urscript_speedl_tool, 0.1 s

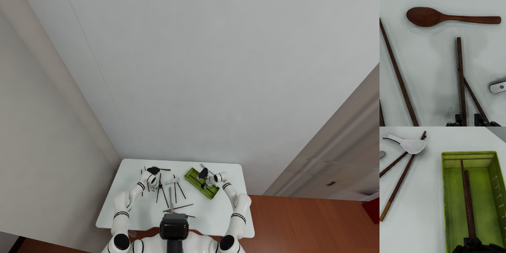R 103 1252 541, -28 93 23, 64 0 77, 6. L -267 1273 528, 0 98 20, 100 0 -3, 22. Camera 1306, 0 72 70, 100 0 0

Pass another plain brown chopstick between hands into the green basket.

speedl(in_tool([-0.036, 0.006, 0.084, 0.00, 0.00, 0.00]), a=5) # right
rq_move(255) # right
speedl(in_tool([0.018, -0.005, 0.051, -0.04, 0.06, 0.02]), a=5) # left
rq_move(166) # left
